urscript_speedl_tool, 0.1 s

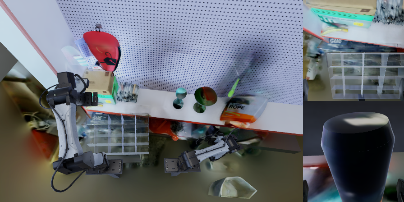R 501 1183 433, 5 19 98, 99 8 -7, 96. L -330 663 420, -3 87 49, 100 1 3, 97. Camera 1314, 0 85 53, 100 0 0

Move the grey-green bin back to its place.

speedl(in_tool([0.007, -0.008, -0.135, -0.04, -0.07, 0.08]), a=5) # right
rq_move(2) # right
speedl(in_tool([0.000, 0.000, 0.000, 0.00, 0.00, 0.00]), a=5) # left
rq_move(1) # left
